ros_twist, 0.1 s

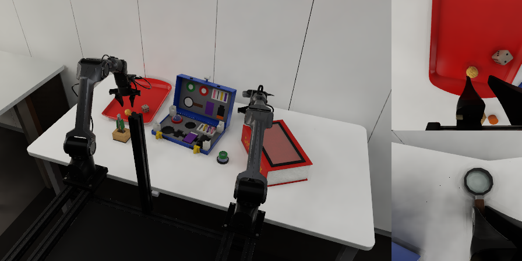R 617 -208 15, 49 10 -87, 21 -98 0, 16. L 454 369 72, 11 2 -99, 25 -97 0, 42. Camera -697 -347 991, 74 24 -63, 31 -95 1

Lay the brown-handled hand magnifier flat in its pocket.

right_twist: {linear: {x: -0.005, y: -0.002, z: 0.090}, angular: {x: 0.00, y: 0.00, z: 0.00}}
right_gripper: {position: 0.005}
left_twist: {linear: {x: 0.000, y: 0.000, z: 0.000}, angular: {x: 0.00, y: 0.00, z: 0.00}}
left_gripper: {position: 0.041}
